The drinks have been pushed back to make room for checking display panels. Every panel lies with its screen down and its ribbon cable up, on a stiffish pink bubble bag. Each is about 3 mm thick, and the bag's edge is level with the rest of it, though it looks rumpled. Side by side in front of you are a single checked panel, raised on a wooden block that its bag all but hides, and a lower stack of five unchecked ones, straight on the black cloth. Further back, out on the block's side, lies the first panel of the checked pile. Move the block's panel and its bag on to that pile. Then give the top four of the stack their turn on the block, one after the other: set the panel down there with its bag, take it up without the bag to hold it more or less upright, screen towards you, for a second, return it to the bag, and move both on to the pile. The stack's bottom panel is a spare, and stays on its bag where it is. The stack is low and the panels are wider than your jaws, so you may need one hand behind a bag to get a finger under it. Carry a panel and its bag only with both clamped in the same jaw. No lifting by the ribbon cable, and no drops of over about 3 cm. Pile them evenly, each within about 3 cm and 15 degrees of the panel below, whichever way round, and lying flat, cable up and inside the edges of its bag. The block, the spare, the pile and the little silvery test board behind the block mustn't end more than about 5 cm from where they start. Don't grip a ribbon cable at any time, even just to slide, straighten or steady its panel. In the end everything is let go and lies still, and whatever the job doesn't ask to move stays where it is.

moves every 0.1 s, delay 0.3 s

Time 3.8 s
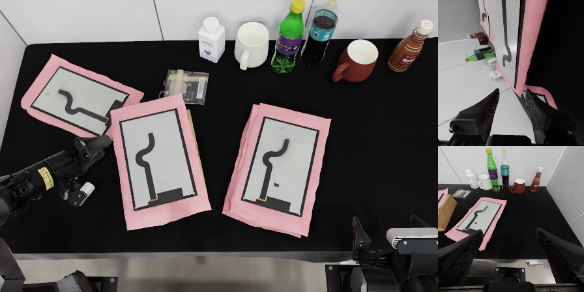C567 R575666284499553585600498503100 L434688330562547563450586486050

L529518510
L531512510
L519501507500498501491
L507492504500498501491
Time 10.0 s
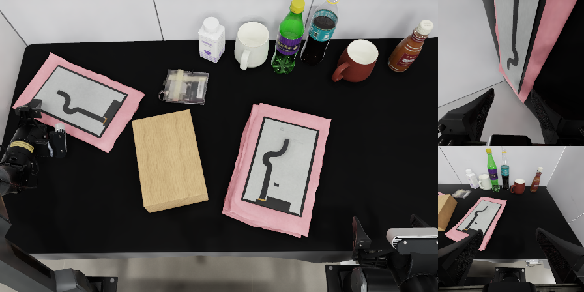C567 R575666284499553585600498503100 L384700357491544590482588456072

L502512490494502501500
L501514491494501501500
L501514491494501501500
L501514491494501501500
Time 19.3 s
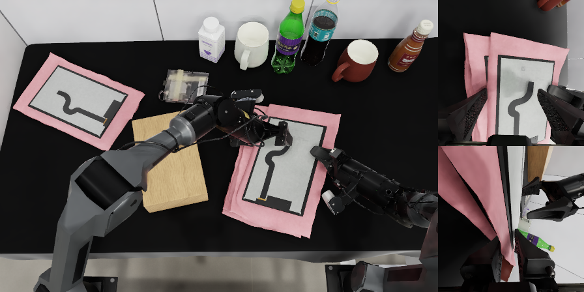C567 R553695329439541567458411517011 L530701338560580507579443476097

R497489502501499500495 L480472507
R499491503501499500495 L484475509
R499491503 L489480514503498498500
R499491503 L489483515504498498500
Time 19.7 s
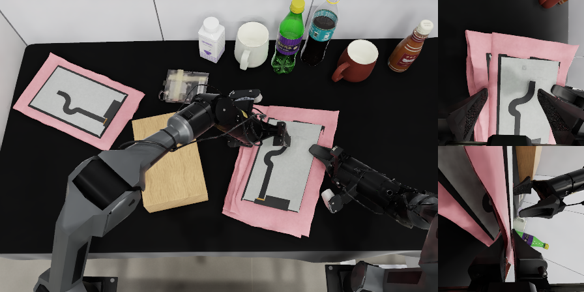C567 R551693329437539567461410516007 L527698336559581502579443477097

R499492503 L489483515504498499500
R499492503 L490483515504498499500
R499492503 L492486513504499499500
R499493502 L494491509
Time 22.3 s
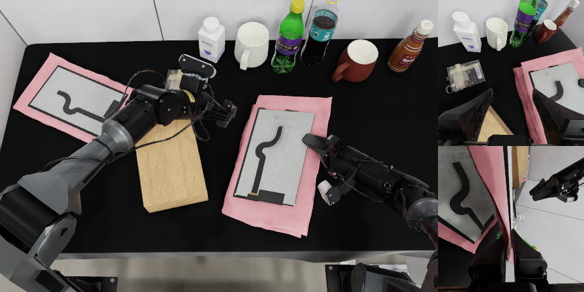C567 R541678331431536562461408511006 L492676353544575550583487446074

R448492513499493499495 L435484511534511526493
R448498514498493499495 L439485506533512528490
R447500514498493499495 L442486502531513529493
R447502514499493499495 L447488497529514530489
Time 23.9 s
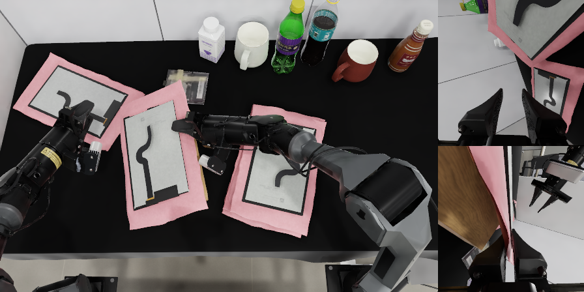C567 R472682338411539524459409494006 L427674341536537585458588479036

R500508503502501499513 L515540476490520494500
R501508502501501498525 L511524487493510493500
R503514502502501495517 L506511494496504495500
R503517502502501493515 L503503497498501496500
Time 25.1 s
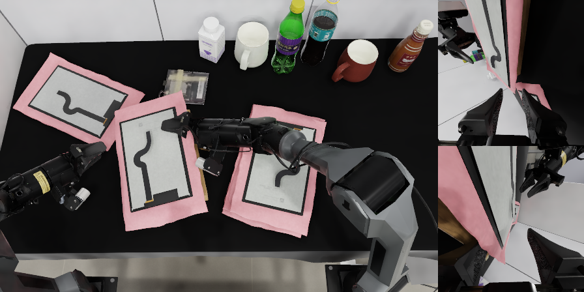C567 R473686339412541524457410492075 L431692329563546563449585489036

R500499487503503490500
R488505481504505487505
R485510480505506485500
R494511489504505488500
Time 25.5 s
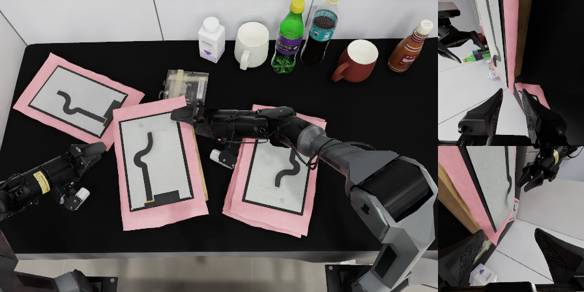C567 R478679339412541524455411491097 L431692329563546563450586488036

R502512498503504491500
R508511504502504493500
R509510505502504494500
R509509505502503495500
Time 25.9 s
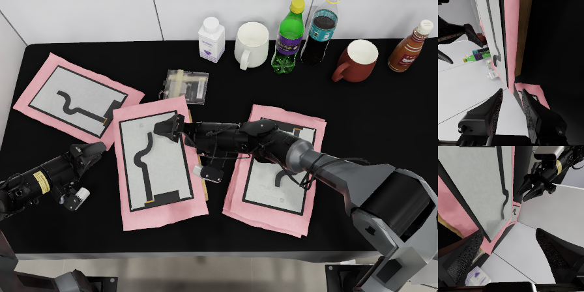C567 R472679332416548527448415490099 L431692329563546563450586488036

R508508505502503495500
R507507503502502496500
R505505502502501497500
R503503501
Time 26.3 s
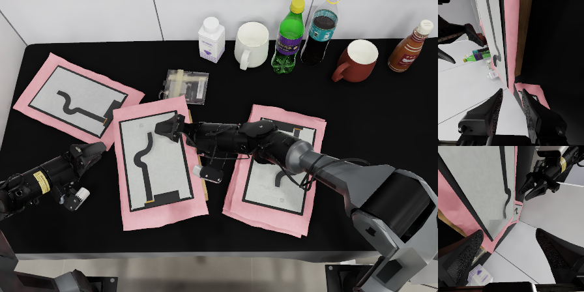C567 R473680333418549529446416491099 L431692329563546563450586488036

hold
hold
hold
R498504502 L506504502499503498500
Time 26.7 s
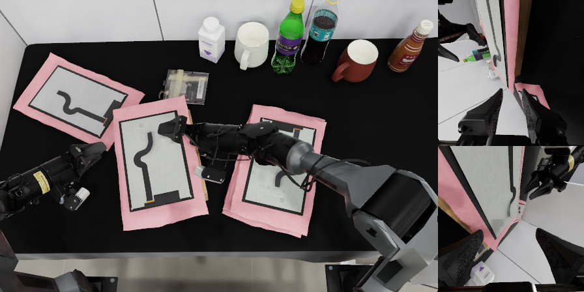C567 R474682334420551530444418489099 L431692329563546563450586488036

R496509503 L513508503497506496500
R496515503 L520507504498506496500
R497521502 L526503504499504497500
R495518499 L525500505
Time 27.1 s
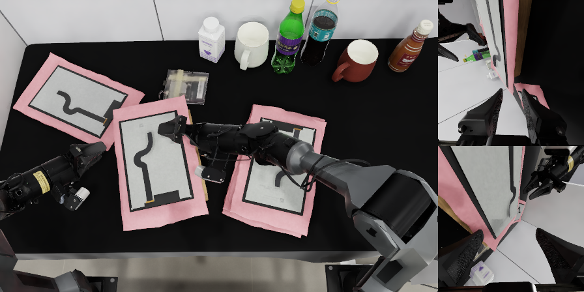C567 R474682334419551531444418489099 L431693330565545561451586488036

R493512497 L522500505
R485512492 L516501503
R478512487497499499500 L512501501
R470512486497499499500 L506501500
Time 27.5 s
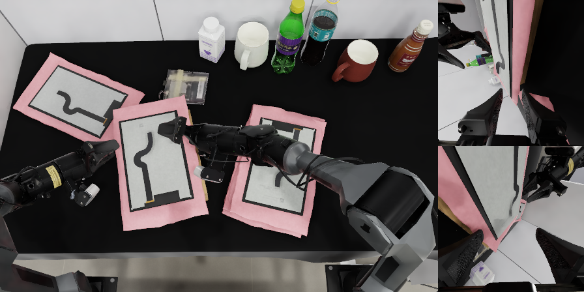C567 R473684335419549532445418488099 L439694331569544558454588489036

R465512487497499499500 L503500500
R464513487496498499500
R463512486496498500500
R466513486496498500500
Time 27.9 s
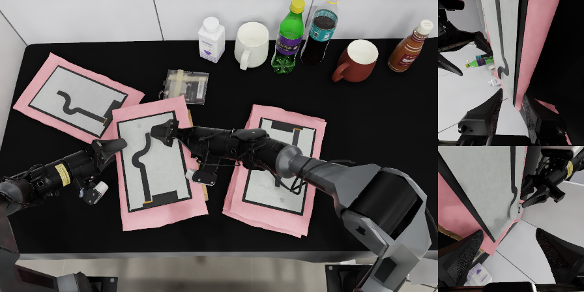C567 R468684333420550534444418487099 L442694332569544558454588488036

R468513486496498500500 L502498499
R473512486495497501500 L503497499
R476513485495497501500 L504496499
R492504490495497501500 L503497499
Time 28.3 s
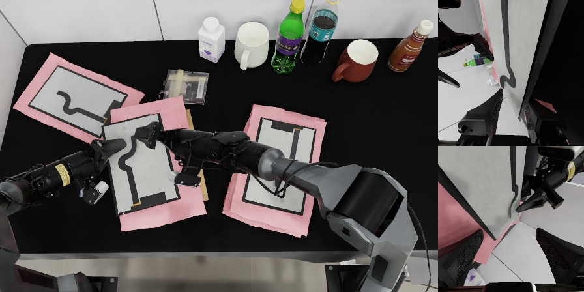C567 R460684333421551535442419487100 L441695332567546558452587487036

R505495495495496501500 L503498499
R517490497495496501500 L495498498
R527484499496497501500 L488498497
R538483504498498501500 L481497496
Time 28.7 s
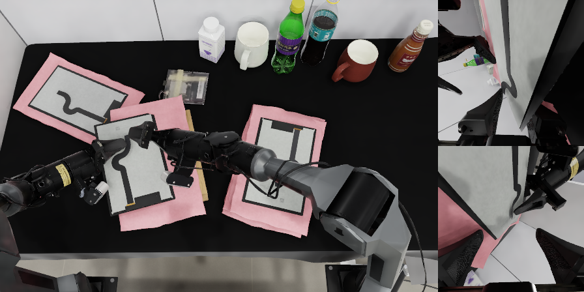C567 R458684333421551534442419489100 L442695332567545559452587488036

R545485507 L476497497
R531492504 L481498500
R515497501 L487499501
R503499498 L491501502
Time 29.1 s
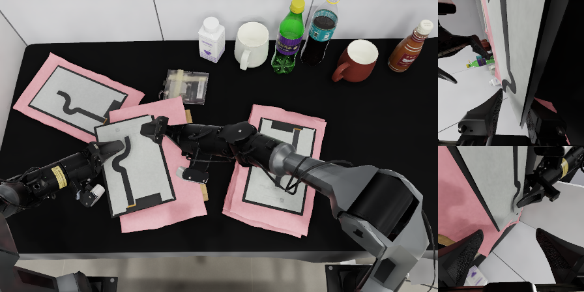C567 R469679334420552532443419488100 L439694330569543558453588489036

R499500497 L492501503
R498499497 L493501503
R499499497 L493501503
R499500498 L494501503
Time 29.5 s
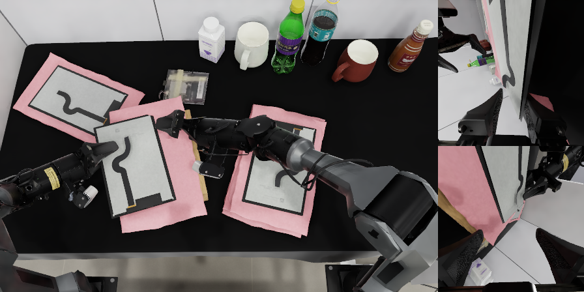C567 R474678335420552532443419488100 L437693330569543558454588490036

L496501502
L497502501
L498502501
L499502500
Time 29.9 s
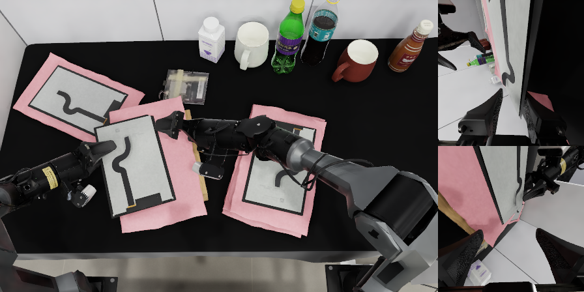C567 R473678334420551530443418489100 L436693330569544558453588489036

hold
hold
hold
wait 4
R513491505502502501500 L497500497
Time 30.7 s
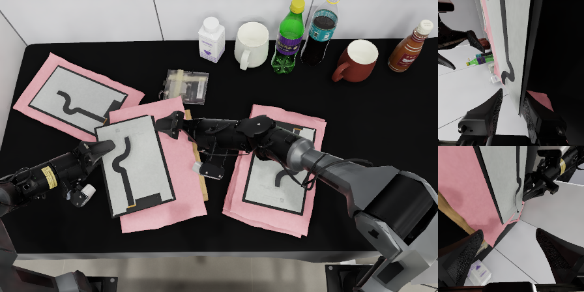C567 R473678334420551530444418489100 L436693330568544558453588489036

R525481510504504502500 L493499495
R548476517506507502500 L493496495500500500487
R563476522507508502500 L497493496500501499487
R575483521508508500500 L501486497501501497480
R579489518508507498500 L502479498502501496486
R580496511507507497500 L504475499503501496482
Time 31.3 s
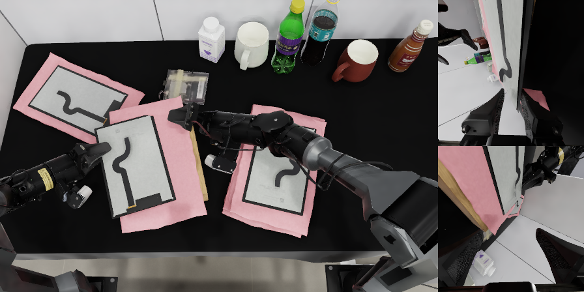C567 R486672340421548538445417490100 L433694329567546559452587487024

R580501506506507496500 L506474499504501498488
R580507498506506495500 L507477500504501499492
R580511493505506495500 L507481500503501501494
R577516484504506495500 L505482500502499502495
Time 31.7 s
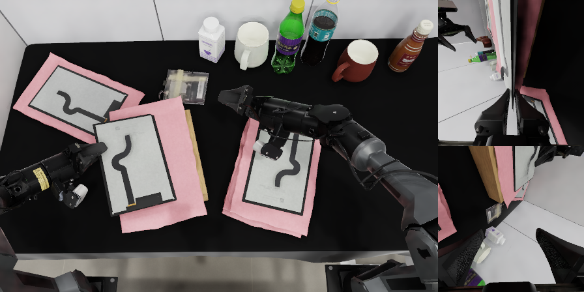C567 R513669347426546549443419490100 L433687329569541560457590488007

R575519478503507496500 L503482500502498502500
R570525470501508498500 L501479500502497501500
R566529465500508500500 L500475500501495500500
R552534463496507505500 L500479500501496499500
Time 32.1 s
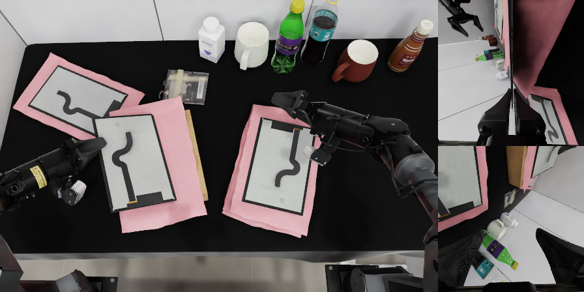C567 R538672345432546557439421493100 L435682329569539561459590489003

R541538463493507508500 L502484500
R522538471490504510500 L502490500
R509537479488502511500 L502492500
R500524489492499507500 L502493501
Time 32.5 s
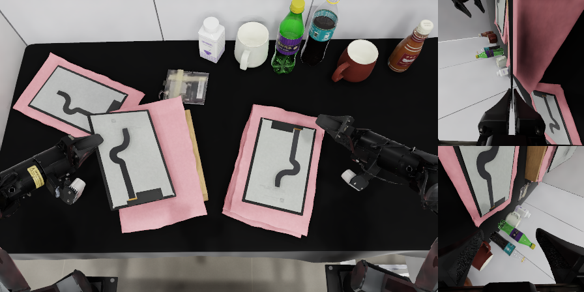C567 R562683334439546564442418504100 L434677329565540564458590487003

R498513494496499504500 L503492501
R497506496 L502493501
R497504497 L501495500
R497503497 L502497500
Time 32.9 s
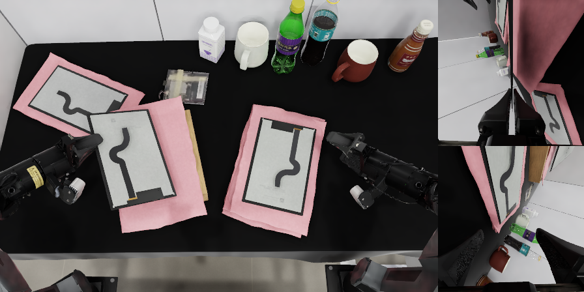C567 R565691330437547562449415513100 L434676329565540565458590487003

R497503498 L502498500
R498503498 L502498500
R499502499
hold
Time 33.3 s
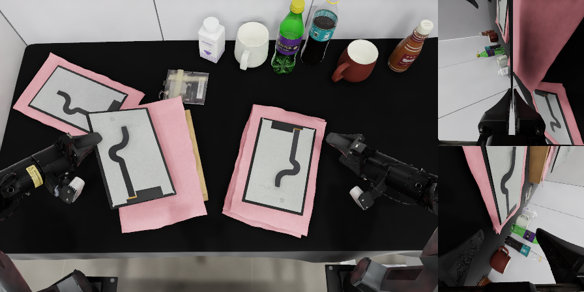C567 R564692329436547561450415513100 L434676329565539565458590487003

hold
hold
hold
hold
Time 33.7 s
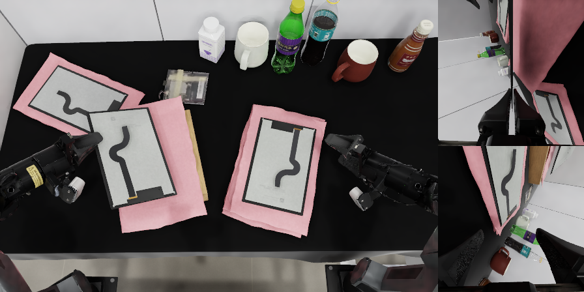C567 R564692329436547561450414513100 L435675329566539565459590488003

L507491500497499496497
L514482501495498491497
L525479500485497482497
L532481499477496476497
L535486497471496472497
L535490496468495471497
L534493495466495473497
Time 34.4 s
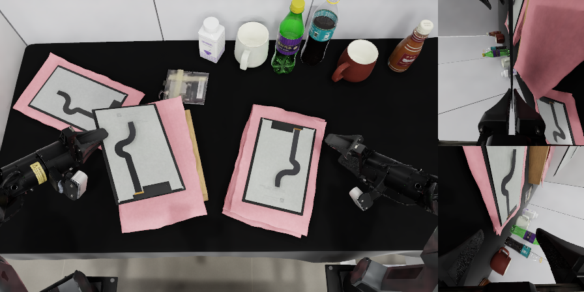C567 R564692329436547561450414513100 L442669329571535561474594476003

L533494495465495474497
L532496494464495476497
L531497494463496477497
L531498493462496479497
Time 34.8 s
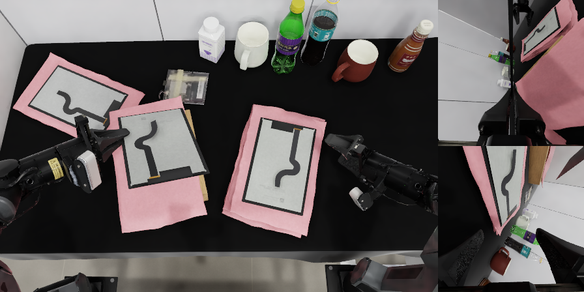C567 R564692329436547561450414513100 L453666328579531553501585448003

L530499492461496480497
L527502493463497483497
L524503494465497485497
L519504496472497489497
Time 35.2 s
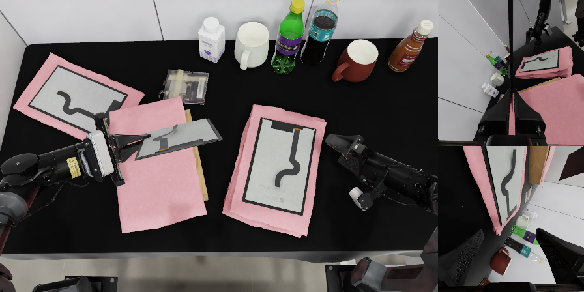C567 R564692329436547561450414513100 L466664324587528542524550417003

L514504498478497492497
L507504501487498496497
L502505503494498499497
L499505504
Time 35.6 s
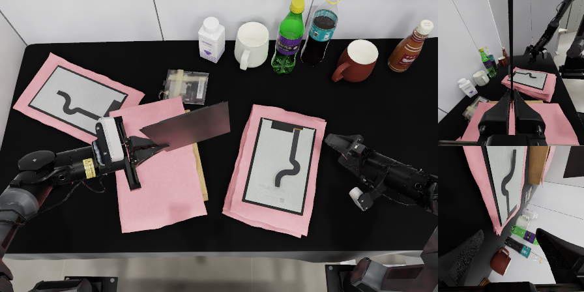C567 R564692329436547561450414513100 L474664321591526534531515406003

L499505505
L499505505
L499505504
L498504504
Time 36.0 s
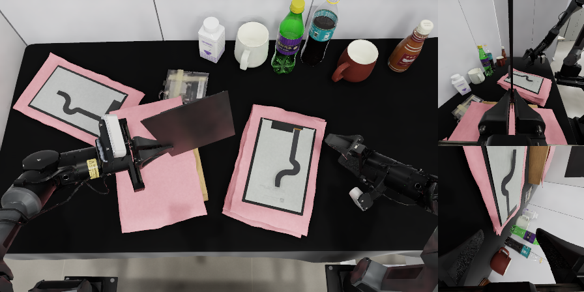C567 R564692329436547561450414513100 L475664320591525533532509406003

L499502502
hold
hold
hold
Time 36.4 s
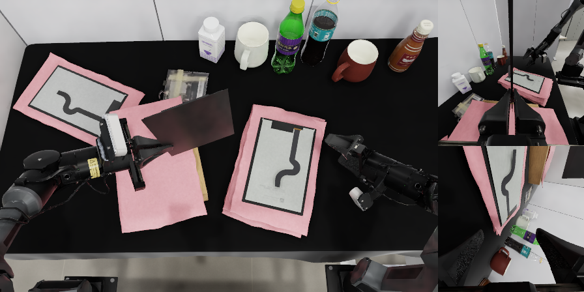C567 R564692329436547561450414513100 L475665321590526534533509406003

hold
hold
hold
L496501503507501503497
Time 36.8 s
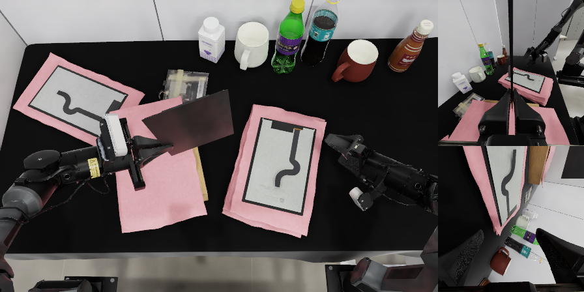C567 R564692329436547561450414513100 L475665321590527534533509406003

L492501506514501506497
L486502510525503511497
L480503513532503514497
L477505513536504518497
L477506512537504519497
L476507511537505521497
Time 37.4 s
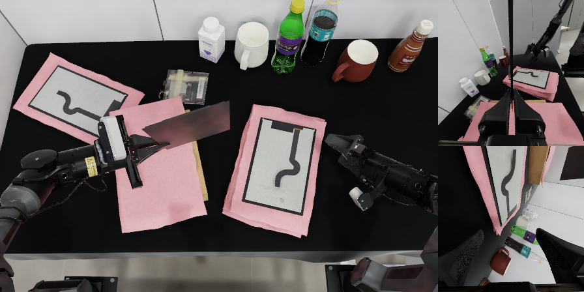C567 R564692329436547561450414513100 L471665324588527538529533410003

L475508511536505521497
L474510511535505523497
L474511510534505523497
L474513509533506524497
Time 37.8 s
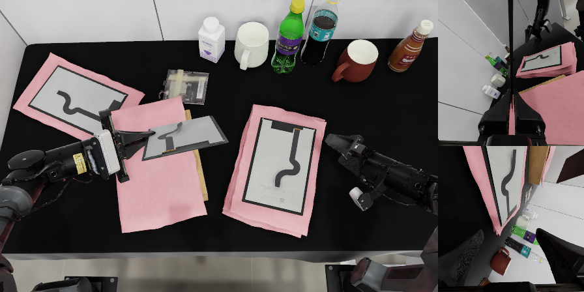C567 R564692329436547561450414513100 L463666328584529546512572432003

L473515509533506525497
L473519507530506525497
L473523506527507524497
L479529503516506518497
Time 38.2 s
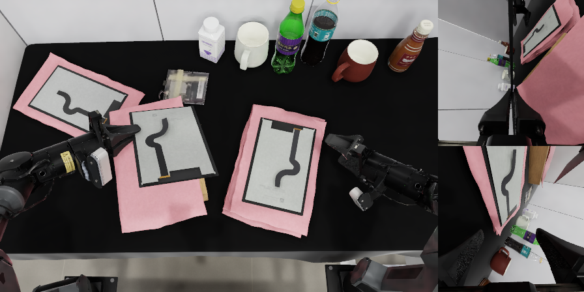C567 R564692329436547561450414513100 L455669332578532553486593465003

L484533500508505513497
L492529496502503507497
L496525495499501503497
L498520495498501502515
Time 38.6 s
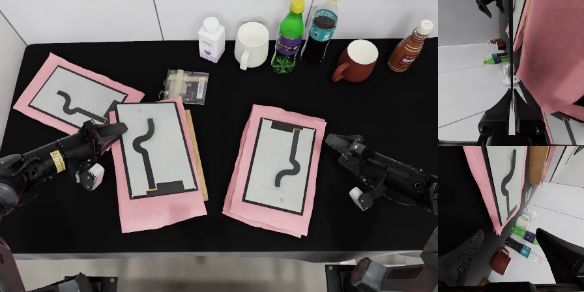C567 R564692329436547561450414513100 L447676334574536557462592490003

L498517496497500501515
L498517497496499504527
L498521496496499506518
L498524495496499508515
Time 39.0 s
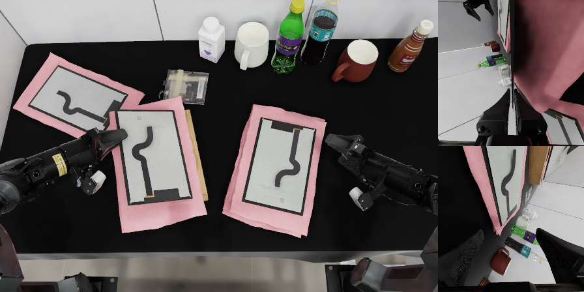C567 R564692329436547561450414513100 L446682334573539556459591492016

L499525495496500508507
L499517495496500506513
L498509494497501503511
L494506493497501501506
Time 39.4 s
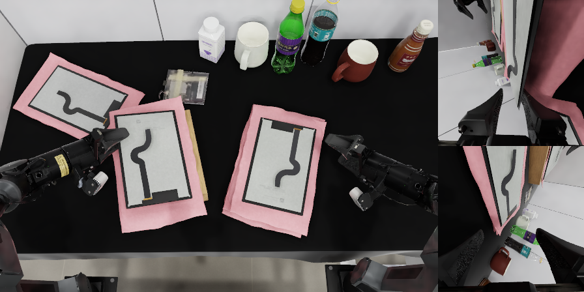C567 R564692329436547561450414513100 L445685334570543556454588490037

L490505492497501501500
L483504491497500499500
L477504490497499498500
L476506490501494500500
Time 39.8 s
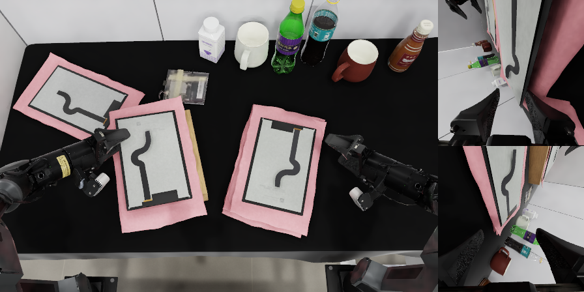C567 R564692329436547561450414513100 L443688334569546556451586489049

L477511489505490504500
L486519489503493505500
L493522492502496504500
L497518495499498502500
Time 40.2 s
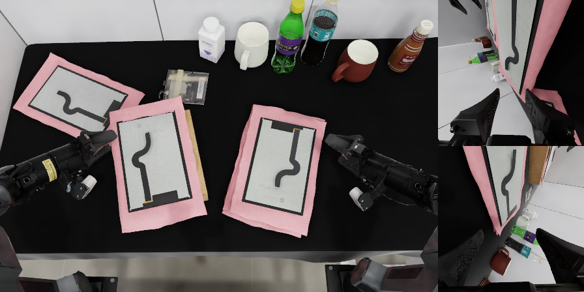C567 R564692329436547561450414513100 L437687332566545560453587488049

L499514495
L499511494497499501500
L500510494496500501500
L500510493496500501500
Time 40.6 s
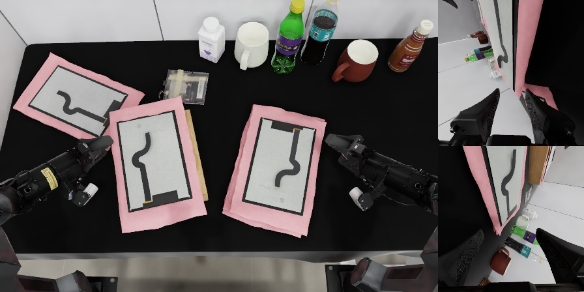C567 R564692329436547561450414513100 L434691332562543566450586490049

L500509493496500500500
L501508494496500500500
L501506496
L501503497
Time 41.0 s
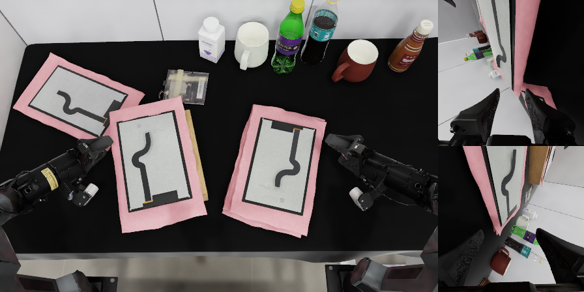C567 R564692329436547561450414513100 L434692331561544566450586489049

L501501498
hold
hold
hold
